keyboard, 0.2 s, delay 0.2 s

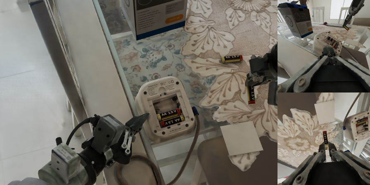R 227 725 493, -17 95 28, -98 -14 -12, 13. L 16 759 437, 64 23 73, 75 1 -66, 0. Camera 815, 0 84 55, 100 0 0

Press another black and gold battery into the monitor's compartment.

R> a15 r2 s5 k1 e8 j3 x13
